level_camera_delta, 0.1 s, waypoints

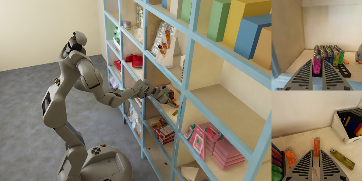R 325 1250 1607, 76 64 5, 6 0 -100, 22. L 153 1211 1755, 86 22 47, 48 -1 -88, 30. Base. Camera 1269, 0 56 83, 100 0 0

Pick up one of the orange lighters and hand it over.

R501499500499501500493 L496499498500500501502 B500500500
